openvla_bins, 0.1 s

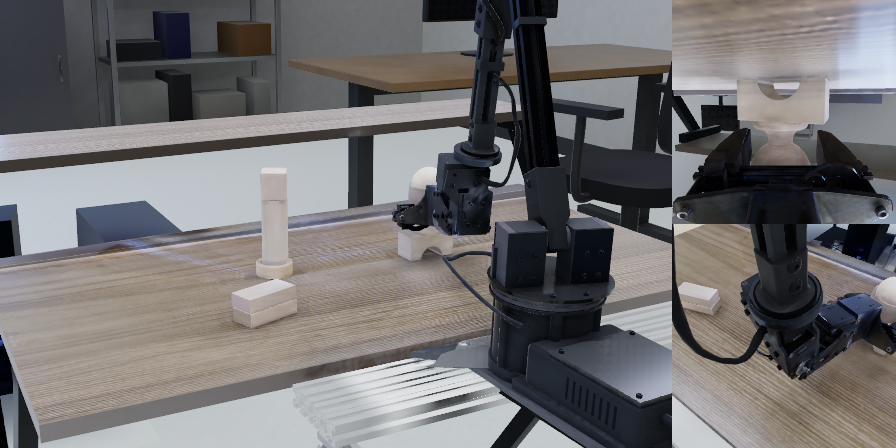R 110 -12 1096, -16 -6 98, -99 5 -16, 51. Camera 345, 0 -96 -28

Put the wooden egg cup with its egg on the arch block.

128 128 128 129 128 128 255
